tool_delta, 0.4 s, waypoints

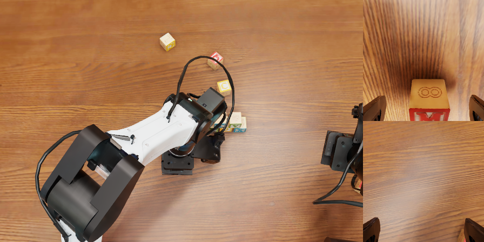R 320 752 229, 9 82 56, 99 0 -15, 72. L -38 878 235, -18 98 -2, 3 -1 -100, 71. Camera 907, -2 94 35, 100 2 0

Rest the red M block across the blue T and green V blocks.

R500500500 L500500500500500500445
